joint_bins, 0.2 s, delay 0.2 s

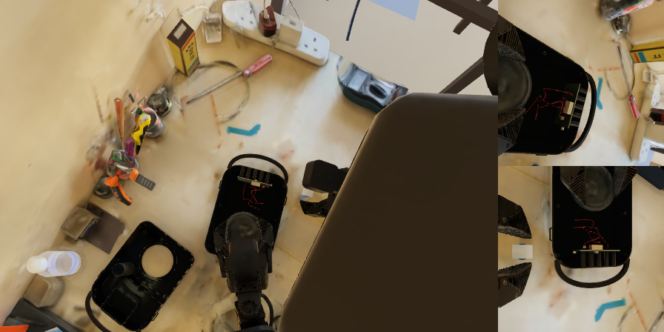R joints 43 -29 28 -125 -25 37 -29, 121 -134 67, 44 12 -89, 27 -96 0, 32. L joints 23 23 -36 -100 -9 15 -12, 212 -19 47, 43 -61 -66, -82 -58 0, 59. Camera 167 32 995, 9 -17 -98, -87 -50 0

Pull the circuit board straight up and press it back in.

131 126 126 119 125 134 125 97 128 128 128 128 128 128 128 158
